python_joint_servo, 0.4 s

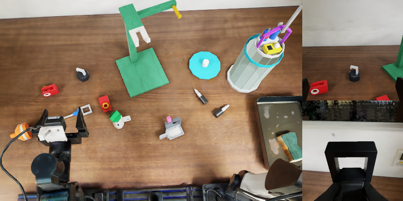R joints -29 87 109 -41 -34 -9, 416 -369 489, 96 10 -27, 10 -99 -1, 18. L joints 5 0 2 -5 3 2, 242 258 203, 100 4 -6, 4 -100 -2, 94. Camera -1 5 890, 36 0 -93, -4 -100 -1
right.servo_j([-0.506, 1.524, 1.900, -0.710, -0.585, -0.161])
right.gripper.move(0.018)
left.servo_j([0.090, 0.004, 0.035, -0.079, 0.053, 0.031])
left.gripper.move(0.094)

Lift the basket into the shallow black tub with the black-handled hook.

right.servo_j([-0.509, 1.516, 1.897, -0.696, -0.597, -0.161])
right.gripper.move(0.000)
